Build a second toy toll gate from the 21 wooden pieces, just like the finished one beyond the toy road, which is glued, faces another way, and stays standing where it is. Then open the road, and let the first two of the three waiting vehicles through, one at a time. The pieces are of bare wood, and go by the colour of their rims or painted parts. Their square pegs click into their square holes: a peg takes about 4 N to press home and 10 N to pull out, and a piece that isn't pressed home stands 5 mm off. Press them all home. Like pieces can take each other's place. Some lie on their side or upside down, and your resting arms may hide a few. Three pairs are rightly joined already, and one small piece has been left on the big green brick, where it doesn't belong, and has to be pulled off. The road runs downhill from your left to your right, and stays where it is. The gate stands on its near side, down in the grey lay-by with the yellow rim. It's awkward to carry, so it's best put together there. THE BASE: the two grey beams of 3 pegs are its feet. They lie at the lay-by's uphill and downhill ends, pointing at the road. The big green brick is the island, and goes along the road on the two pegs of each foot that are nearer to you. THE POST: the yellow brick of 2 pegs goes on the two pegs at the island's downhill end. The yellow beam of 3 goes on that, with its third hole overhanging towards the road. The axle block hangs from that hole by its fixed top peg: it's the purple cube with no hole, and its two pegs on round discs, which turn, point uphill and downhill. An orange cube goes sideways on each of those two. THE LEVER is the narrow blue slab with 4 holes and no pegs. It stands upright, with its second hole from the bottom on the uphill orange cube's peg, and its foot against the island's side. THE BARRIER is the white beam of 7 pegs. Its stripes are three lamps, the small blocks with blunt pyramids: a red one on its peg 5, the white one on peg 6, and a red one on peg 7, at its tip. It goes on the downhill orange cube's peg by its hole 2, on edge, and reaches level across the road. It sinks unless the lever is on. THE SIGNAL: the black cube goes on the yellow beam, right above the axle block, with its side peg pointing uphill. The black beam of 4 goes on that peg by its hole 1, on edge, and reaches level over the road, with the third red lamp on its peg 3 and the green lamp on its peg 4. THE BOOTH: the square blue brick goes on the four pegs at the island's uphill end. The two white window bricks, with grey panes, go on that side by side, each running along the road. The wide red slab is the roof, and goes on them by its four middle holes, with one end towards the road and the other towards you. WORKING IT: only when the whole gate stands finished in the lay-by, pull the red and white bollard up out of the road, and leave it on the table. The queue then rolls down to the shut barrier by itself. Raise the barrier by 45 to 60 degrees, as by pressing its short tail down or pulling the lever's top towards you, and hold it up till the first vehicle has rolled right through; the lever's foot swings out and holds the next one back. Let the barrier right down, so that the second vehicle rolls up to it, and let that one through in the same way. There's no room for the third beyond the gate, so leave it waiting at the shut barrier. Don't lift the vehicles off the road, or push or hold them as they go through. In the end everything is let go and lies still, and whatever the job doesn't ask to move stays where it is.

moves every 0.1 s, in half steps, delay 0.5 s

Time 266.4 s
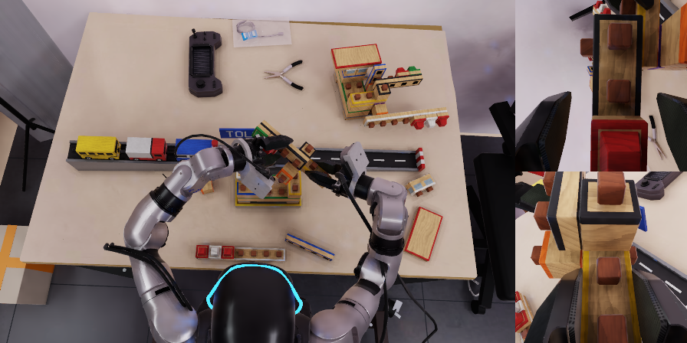C570 R525693324417532546555535576031e560698268 L511683330584541536464591481060e441680284

L500514431471494511473
L512528435466492515473
L515548442461488517485
L513564452459486520500
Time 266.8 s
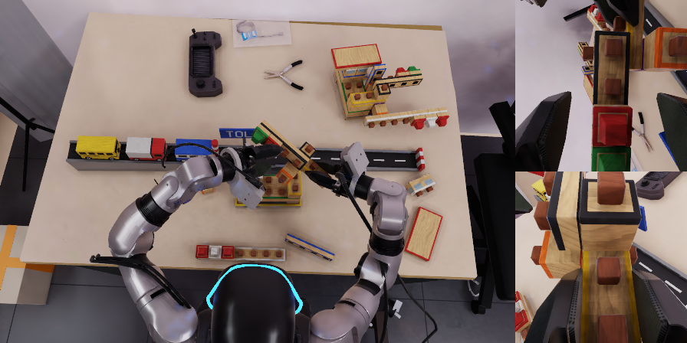C570 R525693324417532546555535575031e560698268 L506679320581546535461588473060e436677281

L514572460459486520500
L515572462459486520500
L515572462460486518500e534516522
L512572463461486519500e536520521
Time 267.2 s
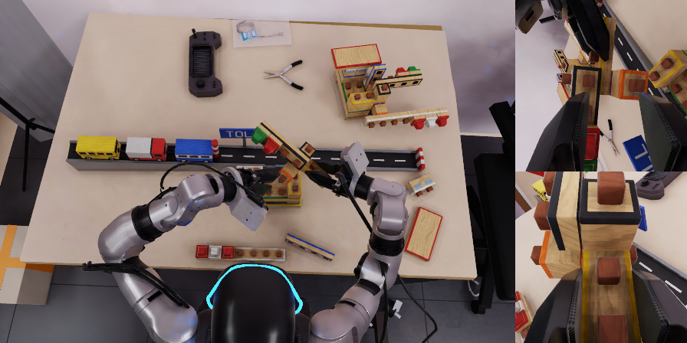C570 R525693324417532546555535576031e560698268 L507681308576558529457579456033e434675280

L511572465461486519500
L511572465460486521500
L512578470460486521500
L512584479461484519500
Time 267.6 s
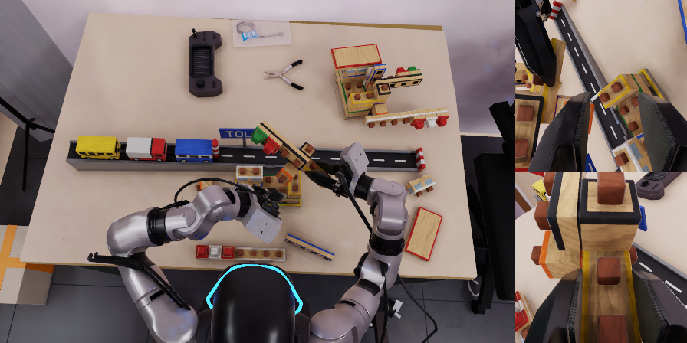C570 R525693324417532546555535576031e560698268 L510693300568572517453560435033e439675283

L505560491474488513500
L505560499477490512500
L507566504477490512500
L511570504477490512500
